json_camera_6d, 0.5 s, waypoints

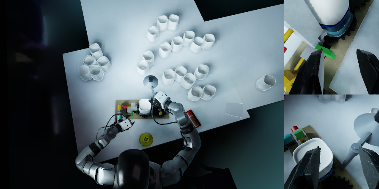R 61 18 996, -67 -34 66, 61 -76 22, 49. L -66 152 1087, 64 -37 67, 50 87 1, 42. Camera 1150, 0 -33 -94
{"right": {"position": [0.061, 0.018, 0.996], "rotation": [-0.432, -0.551, -0.714, 0.606, -0.764, 0.223], "gripper": 0.049}, "left": {"position": [-0.066, 0.152, 1.087], "rotation": [0.585, -0.331, -0.740, 0.498, 0.867, 0.006], "gripper": 0.042}}

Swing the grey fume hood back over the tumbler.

{"right": {"position": [0.071, -0.061, 1.004], "rotation": [-0.144, -0.533, -0.834, 0.867, -0.474, 0.154], "gripper": 0.048}, "left": {"position": [-0.133, 0.098, 1.045], "rotation": [0.703, 0.000, -0.711, 0.107, 0.989, 0.106], "gripper": 0.042}}
